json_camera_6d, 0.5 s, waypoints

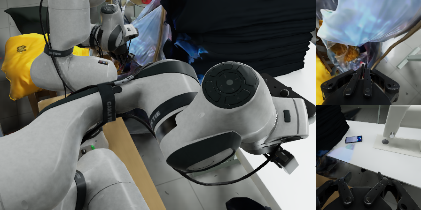R 232 98 726, 41 35 84, 61 58 -54, 89. L -162 -195 1593, 7 49 87, 93 29 -24, 8. Camera 1465, 0 -75 -67
{"right": {"position": [0.232, 0.098, 0.726], "rotation": [0.675, -0.737, -0.018, 0.615, 0.576, -0.539], "gripper": 0.089}, "left": {"position": [-0.162, -0.195, 1.593], "rotation": [0.371, -0.819, 0.437, 0.926, 0.292, -0.240], "gripper": 0.008}}

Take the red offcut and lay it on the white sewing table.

{"right": {"position": [0.194, 0.068, 0.752], "rotation": [0.448, -0.893, 0.037, 0.860, 0.419, -0.291], "gripper": 0.089}, "left": {"position": [-0.181, -0.164, 1.405], "rotation": [0.613, -0.538, 0.579, 0.788, 0.364, -0.496], "gripper": 0.000}}
